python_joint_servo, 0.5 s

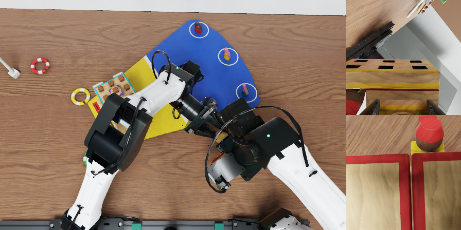R joints 31 73 60 -73 -1 -100, 180 -140 146, 7 4 -100, 75 65 8, 63. L joints -35 132 97 -63 74 -36, 257 -116 119, -56 -78 -27, 44 -56 70, 30. Camera 15 40 893, 36 -3 -93, 0 -100 3
right.servo_j([0.547, 1.266, 1.042, -1.272, -0.018, -1.751])
right.gripper.move(0.063)
left.servo_j([-0.608, 2.305, 1.700, -1.095, 1.295, -0.623])
left.gripper.move(0.030)

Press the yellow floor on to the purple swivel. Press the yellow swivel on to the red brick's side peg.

right.servo_j([0.547, 1.266, 1.038, -1.273, -0.017, -1.750])
right.gripper.move(0.022)
left.servo_j([-0.619, 2.287, 1.668, -1.053, 1.301, -0.651])
left.gripper.move(0.000)
